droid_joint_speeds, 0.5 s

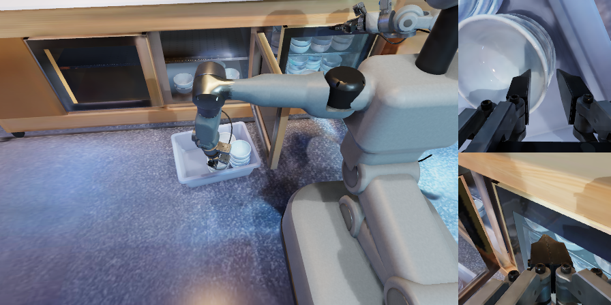R joints -132 -39 98 116 106 -12 19, 575 6 625, 68 61 -41, 67 -74 0, 0. L joints 154 8 -54 -83 12 -11 5, 254 547 116, 23 -9 -97, -91 34 -25, 25. Camera -556 560 1198, 63 -6 -77, -10 -100 0

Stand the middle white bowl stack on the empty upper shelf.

[0.00, 0.00, 0.00, 0.00, 0.00, 0.00, 0.00, 1.00, 0.03, 0.13, 0.11, 0.06, -0.11, 0.02, -0.13, 0.76]
